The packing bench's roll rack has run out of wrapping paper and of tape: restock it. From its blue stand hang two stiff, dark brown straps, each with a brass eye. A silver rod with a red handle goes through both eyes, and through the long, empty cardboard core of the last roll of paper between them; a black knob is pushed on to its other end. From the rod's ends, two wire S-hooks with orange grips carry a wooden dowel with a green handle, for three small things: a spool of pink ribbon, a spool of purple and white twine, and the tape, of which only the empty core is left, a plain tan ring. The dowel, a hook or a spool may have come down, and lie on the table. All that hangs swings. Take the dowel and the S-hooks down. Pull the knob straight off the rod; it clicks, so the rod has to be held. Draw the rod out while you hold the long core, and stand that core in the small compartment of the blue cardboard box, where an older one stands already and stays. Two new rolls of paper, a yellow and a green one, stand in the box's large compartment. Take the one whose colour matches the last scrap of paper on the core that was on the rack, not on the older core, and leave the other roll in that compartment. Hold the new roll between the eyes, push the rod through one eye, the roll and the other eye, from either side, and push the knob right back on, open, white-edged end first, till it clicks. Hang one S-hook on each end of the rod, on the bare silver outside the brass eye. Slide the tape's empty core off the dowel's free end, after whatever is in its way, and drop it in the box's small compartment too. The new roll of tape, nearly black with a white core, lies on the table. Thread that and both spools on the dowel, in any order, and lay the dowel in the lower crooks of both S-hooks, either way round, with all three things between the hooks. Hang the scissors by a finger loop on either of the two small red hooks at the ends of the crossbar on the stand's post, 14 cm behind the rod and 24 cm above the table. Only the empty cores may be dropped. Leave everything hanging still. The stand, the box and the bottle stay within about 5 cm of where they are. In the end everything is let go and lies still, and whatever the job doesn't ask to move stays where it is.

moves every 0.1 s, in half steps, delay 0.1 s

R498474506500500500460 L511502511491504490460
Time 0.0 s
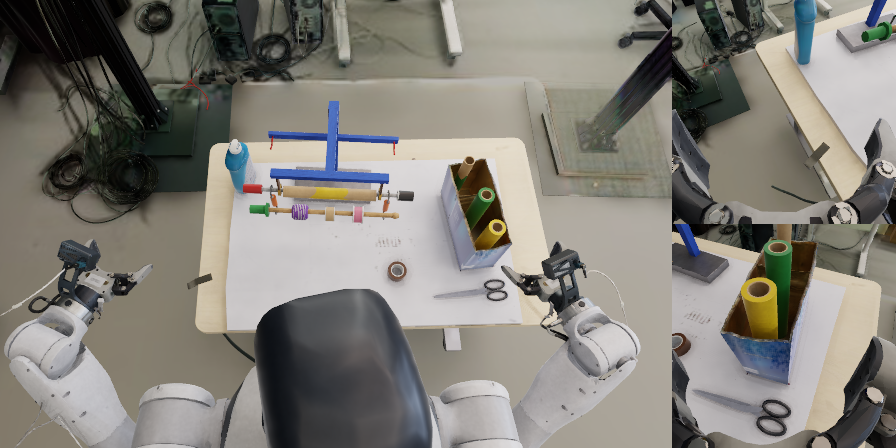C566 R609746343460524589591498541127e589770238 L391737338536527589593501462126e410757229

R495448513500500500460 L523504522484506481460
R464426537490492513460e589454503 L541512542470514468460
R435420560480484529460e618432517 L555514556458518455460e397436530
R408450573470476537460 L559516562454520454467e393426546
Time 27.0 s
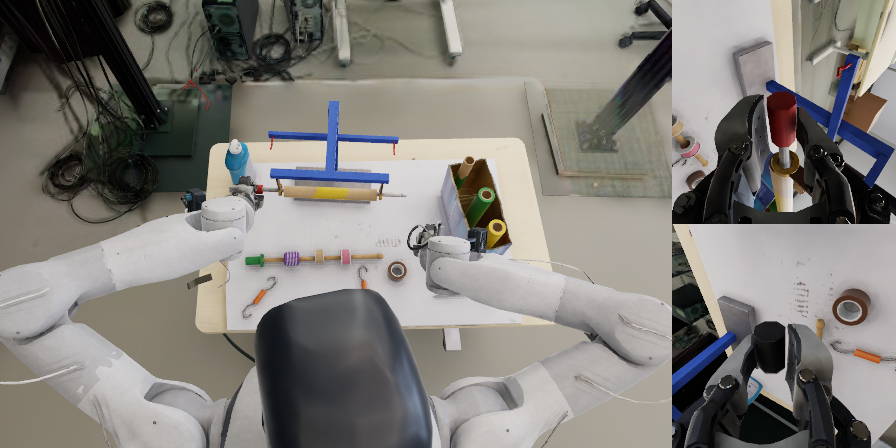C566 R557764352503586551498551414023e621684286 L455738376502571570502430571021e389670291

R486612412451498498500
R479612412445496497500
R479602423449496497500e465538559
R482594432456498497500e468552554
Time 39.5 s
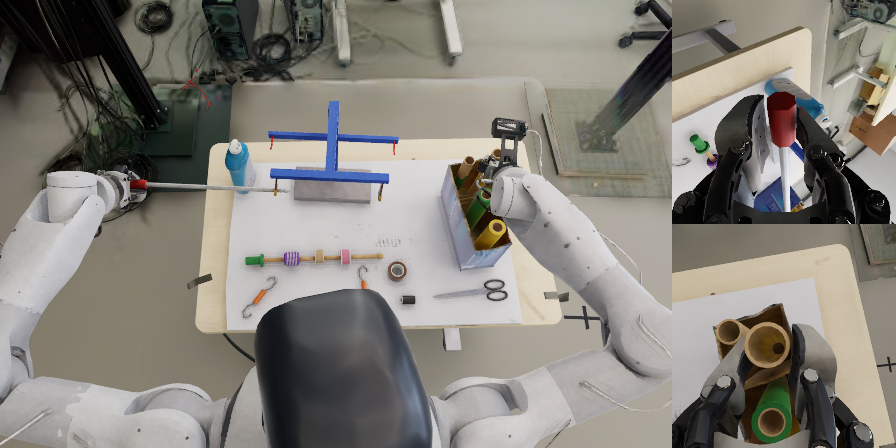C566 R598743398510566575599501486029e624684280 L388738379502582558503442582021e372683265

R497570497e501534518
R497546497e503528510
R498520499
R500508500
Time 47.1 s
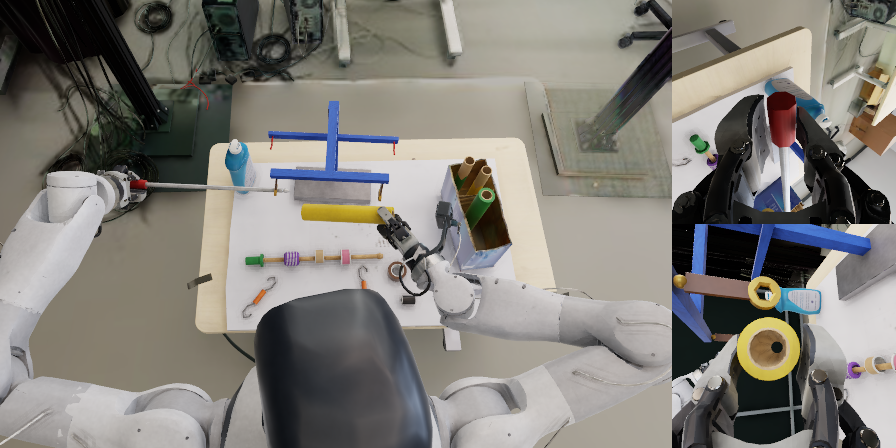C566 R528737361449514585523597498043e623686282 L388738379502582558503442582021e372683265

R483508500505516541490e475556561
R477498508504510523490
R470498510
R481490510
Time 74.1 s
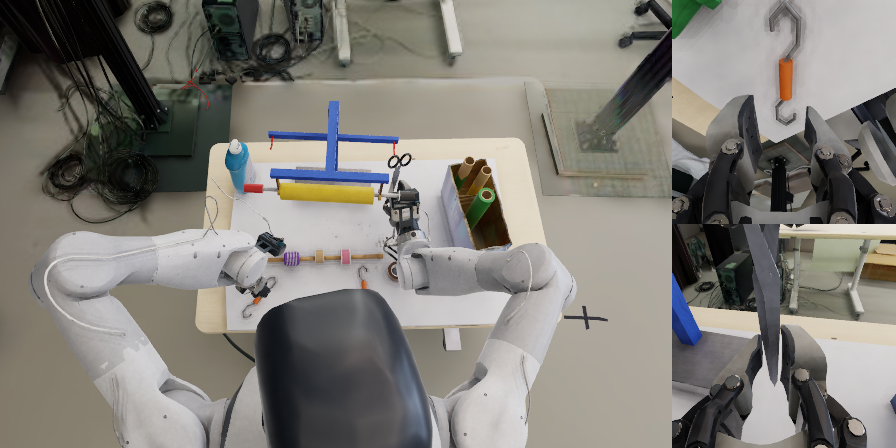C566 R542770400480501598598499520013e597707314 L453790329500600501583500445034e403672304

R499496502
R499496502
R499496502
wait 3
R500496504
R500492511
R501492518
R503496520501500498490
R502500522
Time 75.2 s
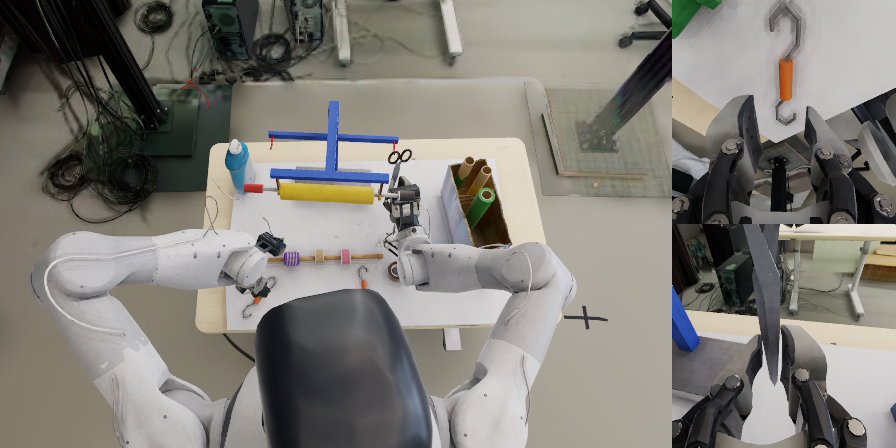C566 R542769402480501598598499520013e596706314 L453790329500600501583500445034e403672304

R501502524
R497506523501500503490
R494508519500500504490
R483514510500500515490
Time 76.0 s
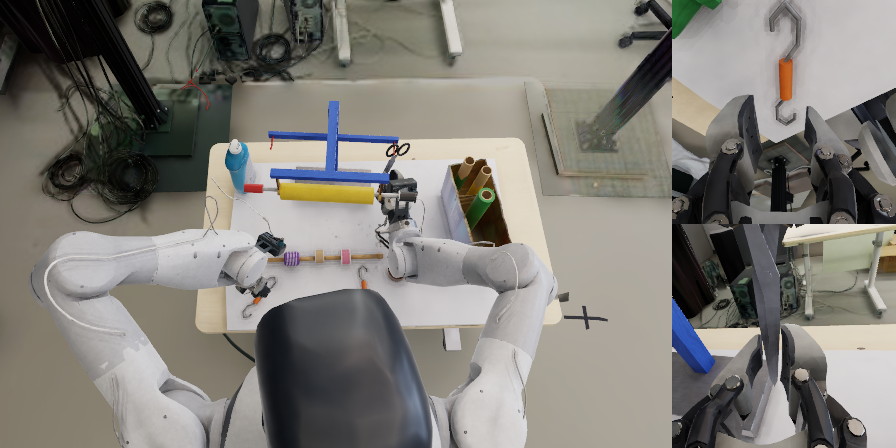C566 R536772408480496598596517521013e591714316 L453790329500600501583500445034e403672304

R484516498500502517490
R492508499499500508490
R496504499
R501504498
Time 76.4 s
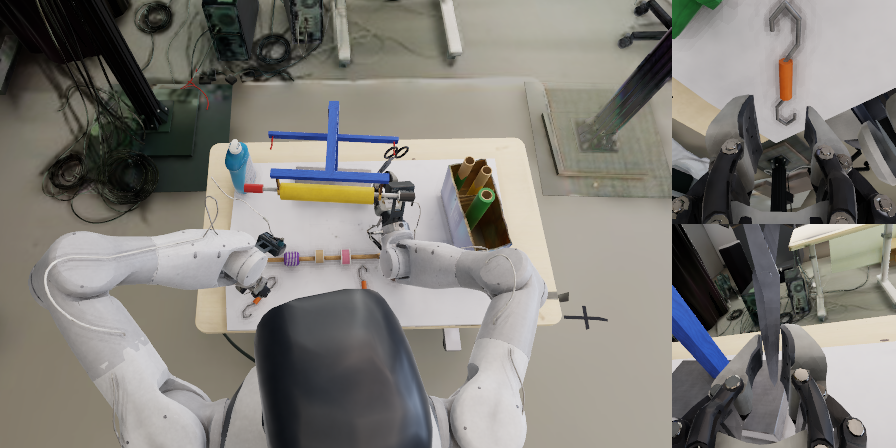C566 R533773408481493598594527521013e590719316 L453790329500600501583500445034e403672304

R501504498
R501504498
R501504498
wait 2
R500502500500500500528
R500502500500500500528
R500500500500500500522
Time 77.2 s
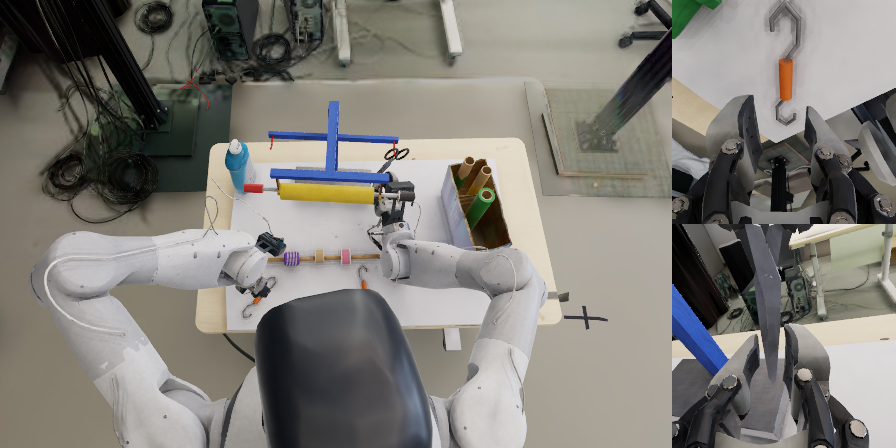C566 R533774408480494598594526521027e590719315 L453790329500600501583500445034e403672304

R500498500500500500505
R500498485
R500498468
R500502440498500495500
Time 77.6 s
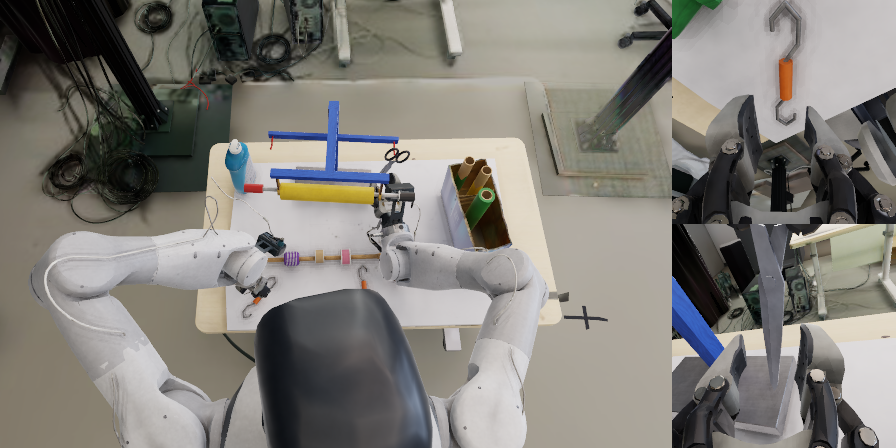C566 R533774406480494598594527521040e591719315 L453790329500600501583500445034e403672304

R500502420496496490500
R501506401486488475500e565476468
R506508393481484462500e574458461
R505510390467486470500
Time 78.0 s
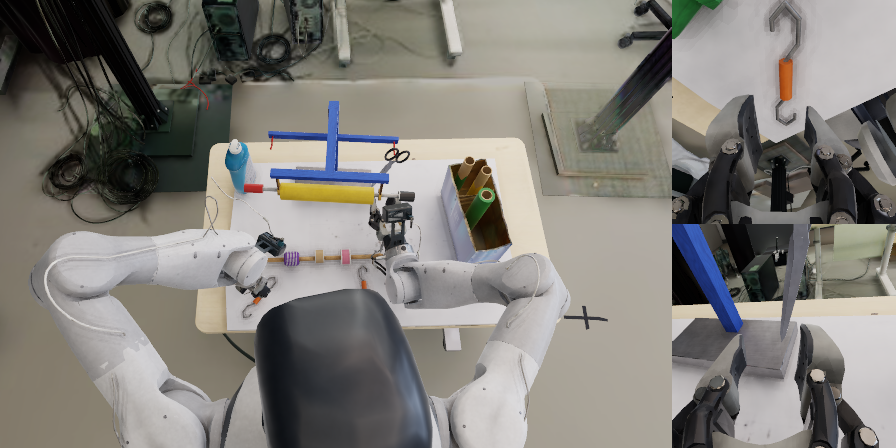C566 R533775389474503597596514525040e600714311 L453790329500600501583500445034e403672304

R495514390456486476500
R485514403449490488494
R482516415444494499494
R480512427444498499500e520452478
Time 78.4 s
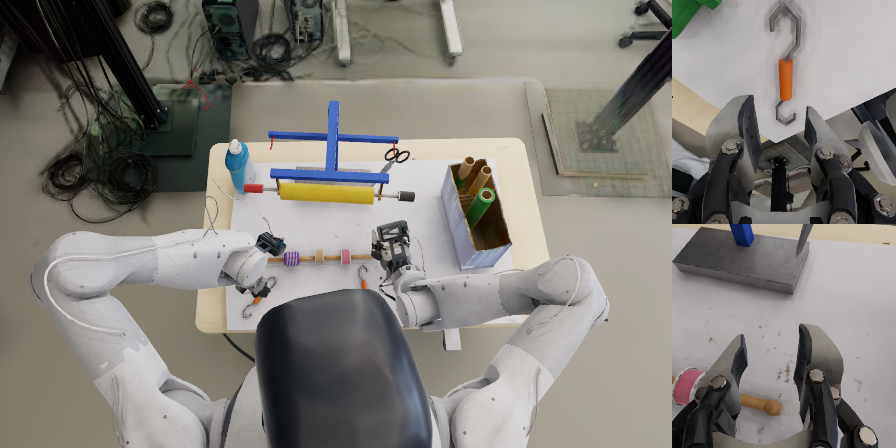C566 R532781367469540586595510530037e608701305 L453790329500600501583500445034e403672304

R480512436443502497500e508458486
R479508444445506493500
R481506449447506487500
R480504453448506485500
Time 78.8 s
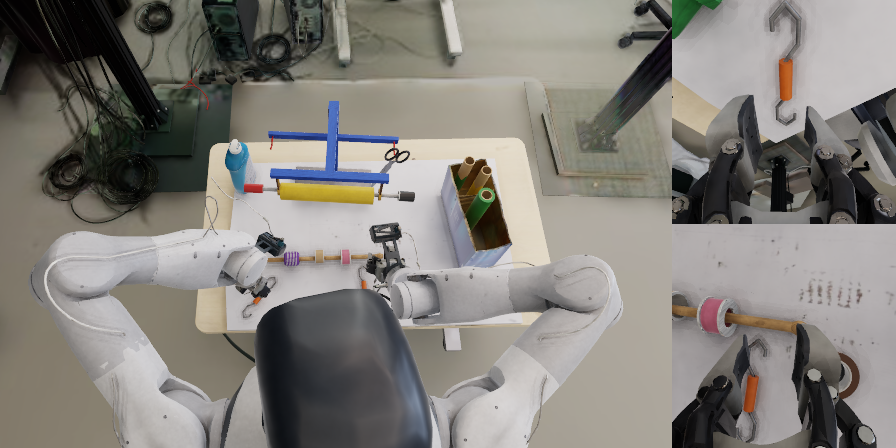C566 R529786352474575560597517520035e608692304 L453790329500600501583500445034e403672304

R481506460448508484500
R483506463450508480500e425448537
R483506463450508480500e412448536
R489504474458506481500
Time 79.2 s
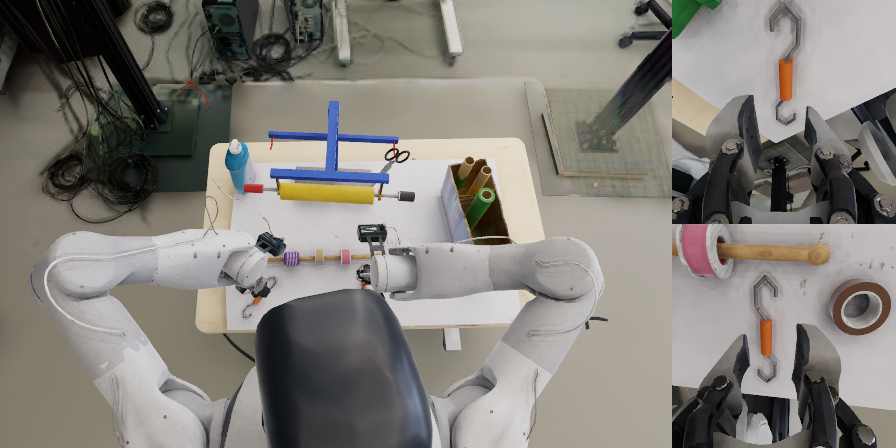C566 R526789340488596525599510508035e597684310 L453790329500600501583500445034e403672304

R491506479464506483500
R493506486475506488500
R494504493486504492500e445472508
R498502495493502497500e463472500
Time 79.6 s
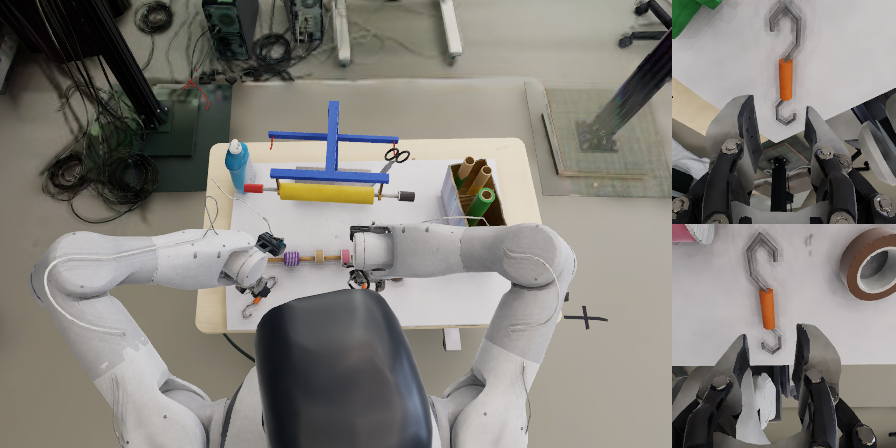C566 R524791334499600499600501502035e585679314 L453790329500600501583500445034e403672304

R504498506
R503500503
hold
hold
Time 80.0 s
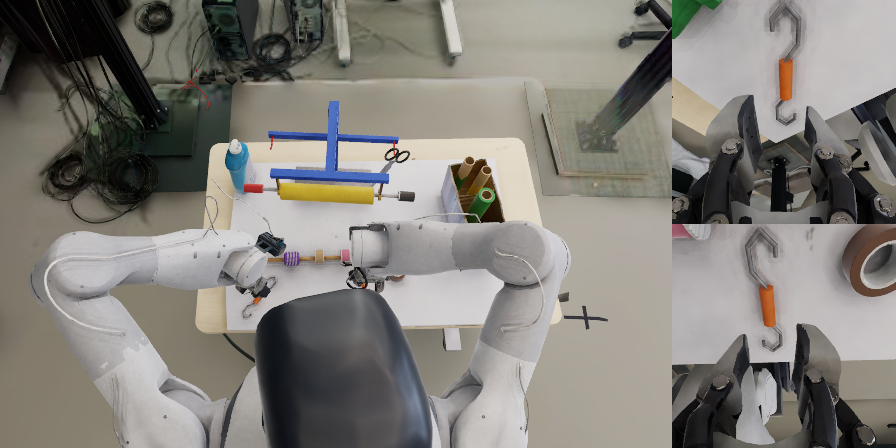C566 R524791334500600499600500502035e581677314 L453790329500600501583500445034e403672305

R497516490500496500500 L496518490
R493534480500494500500 L489536478500502500500
R495552474 L489552474
R497560480500496500500e465516516 L491560479
R501546487e461502510 L496544490
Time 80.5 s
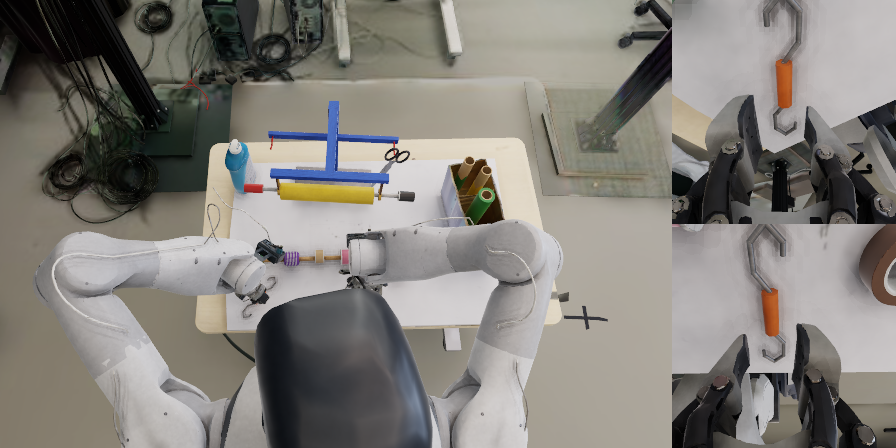C566 R523800331499600500600501506035e579680316 L452799326501600501583500444034e403676306

R505526498 L499528493
R504512501501500498466 L500512500501502503465
R501506498498500499466 L500506500499502502465
R500502500498500499480e487492499 L500502500500502500479e494508498
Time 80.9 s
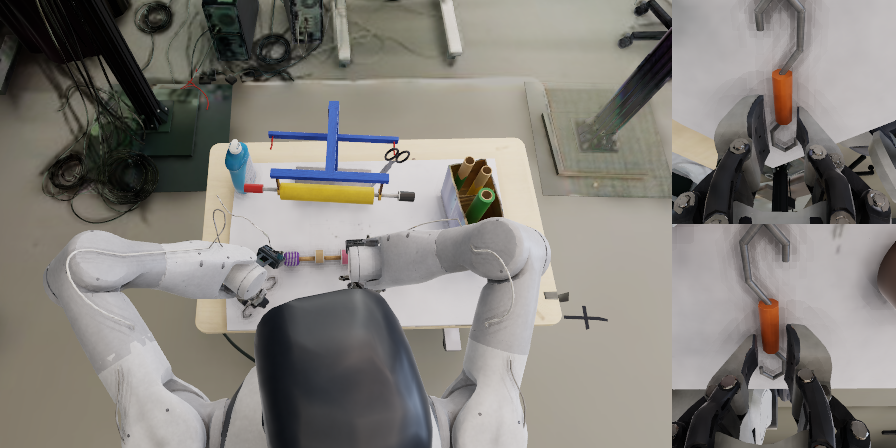C566 R523803331500600500600500506013e574681318 L451802325500600501583501444012e403679308

R500502500500500500489e487490499 L500502500500500500489e493508497
R500502500500500500489 L501502498500498500489
R503502499500500500489 L501502496500500500489
hold
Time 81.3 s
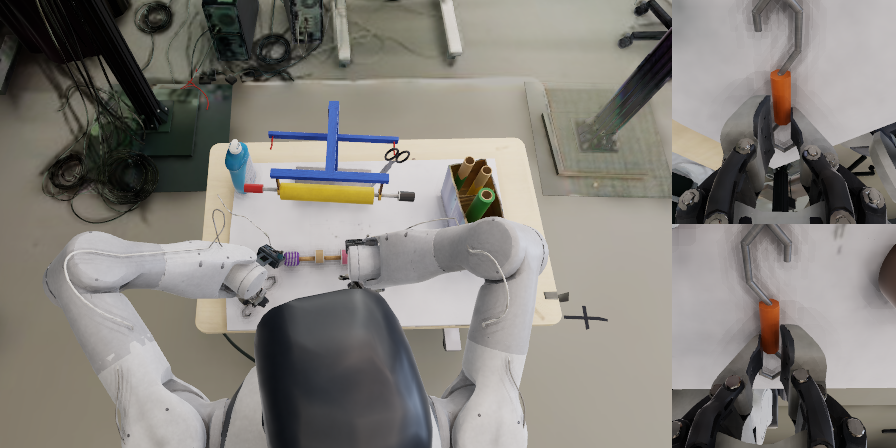C566 R523803331500600499600500506013e573679317 L451802326500600501583501444012e403680307

hold
R501484498 L501482498
R501468498 L501464498
R503444510510494508490 L507442516510506487490
R505430519519488516490 L517430528519512473490
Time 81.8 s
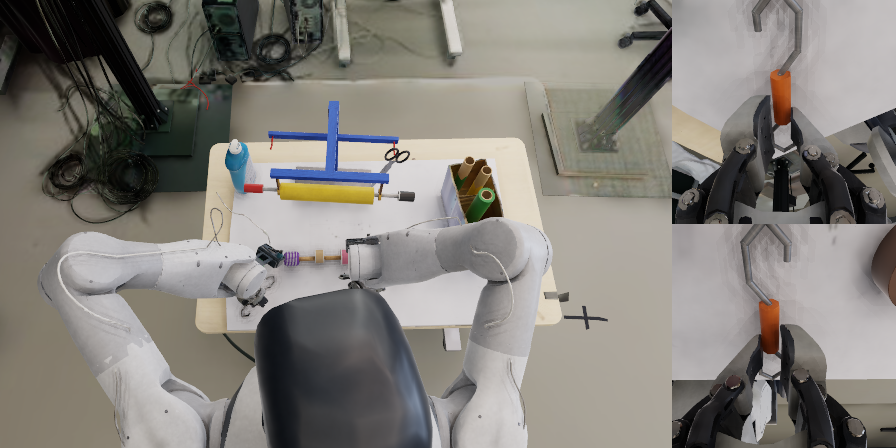C566 R523799331499600500600501507013e576677315 L451798326501600502582500443012e401677305

R509430525530482527490 L520436540528516462490
R512438529536478534490 L524446546533520455490e416512419
R518444525536478534490 L521450545534518453490e421530417
R518446525537478532490 L523448546532518452490
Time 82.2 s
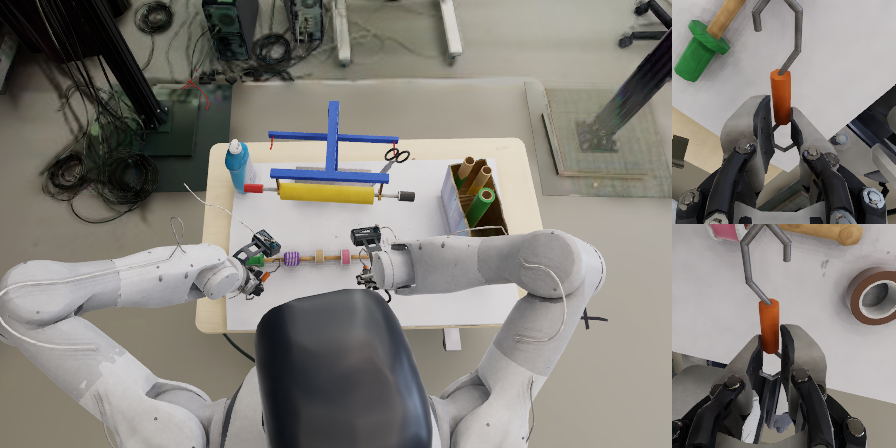C566 R525786337477595522595518525013e591669306 L456786334531593520571491431012e387675291

R518448525537482530490 L519448544533518455490
R518448525537484530490 L514448551536516454490
R516448524538484528490 L513450544533512455490
R517448526539486526490 L507450542529510460490
